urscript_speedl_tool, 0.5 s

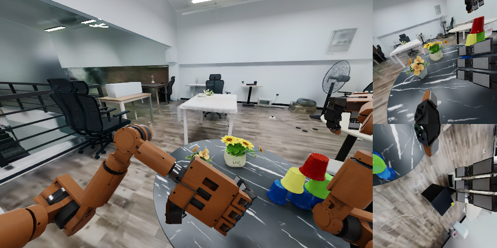R 654 224 469, 0 100 0, -97 0 25, 74, tips -132 -45 138, -176 -128 131, -154 -158 128, -129 -184 115. L 53 372 320, -12 40 91, 97 -15 19, 87, tips -132 50 136, -179 147 126, -154 176 124, -128 201 112. Base. Camera 515, 0 38 92, 100 1 0

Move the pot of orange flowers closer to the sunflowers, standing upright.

halt
